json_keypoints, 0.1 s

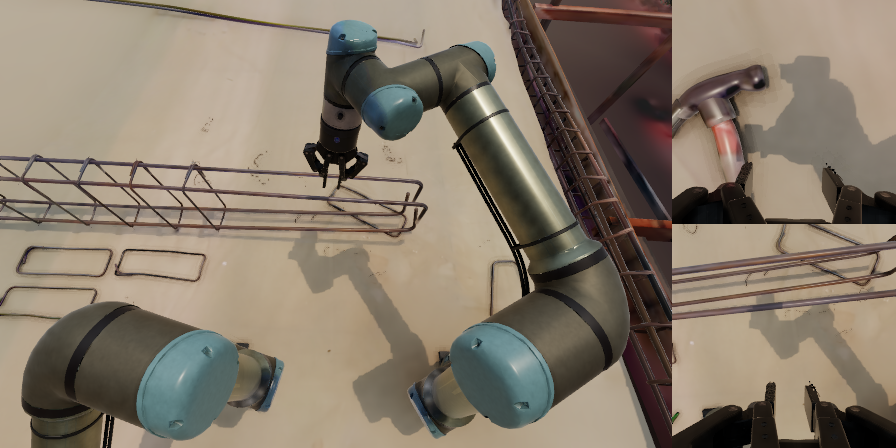R 349 43 433, -12 10 -99, -12 -99 -8, 28. L -445 334 65, 0 0 -100, 72 69 0, 63. Camera -108 21 1030, 50 1 -86, 4 -100 1
{"right": {"points": [363.0, 31.0, 551.4, 351.4, 66.3, 434.8, 345.6, 19.0, 430.9]}, "left": {"points": [-444.9, 333.6, 184.7, -415.3, 362.5, 64.6, -475.1, 305.0, 64.7]}}

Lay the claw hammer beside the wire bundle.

{"right": {"points": [363.0, 30.9, 551.5, 351.4, 66.4, 434.9, 345.5, 18.7, 431.0]}, "left": {"points": [-451.7, 284.6, 179.7, -428.8, 318.6, 59.6, -475.4, 250.8, 59.7]}}
